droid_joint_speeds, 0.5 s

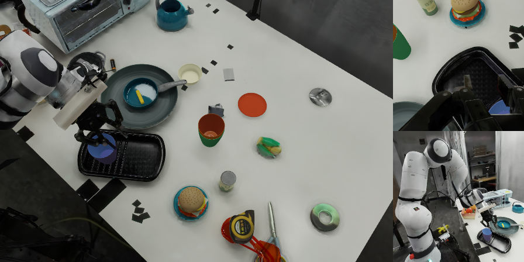R joints 21 23 -17 -132 -51 134 -17, 472 -94 139, -7 -66 -75, -92 33 -21, 38. Camera 192 -431 929, 43 17 -88, 39 -92 1

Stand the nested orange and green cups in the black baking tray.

[-0.46, 0.04, 0.00, 0.09, 0.21, 0.54, -0.58, 0.57]
